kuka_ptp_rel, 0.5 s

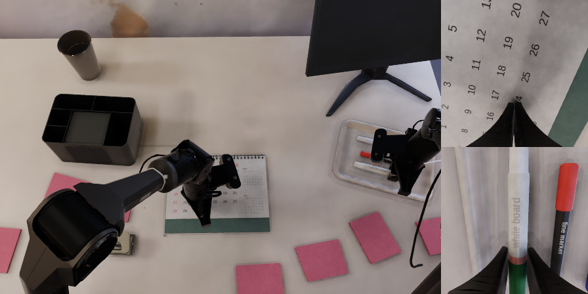R joints -15 116 -71 2 53 -91, 340 -402 24, -2 2 -100, 95 -32 -3, 16. L joints -40 114 -71 -1 50 36, 276 64 18, -1 1 -100, -97 -25 0, 0. Camera 4 -4 849, 44 2 -90, 0 -100 -2

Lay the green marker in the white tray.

R: PTP_REL {A1 0.04, A2 0.27, A3 0.39, A4 0.01, A5 -0.58, A6 0.05}
R: GRIP(0.0)
L: PTP_REL {A1 0.06, A2 1.66, A3 1.31, A4 -0.06, A5 -2.36, A6 0.42}
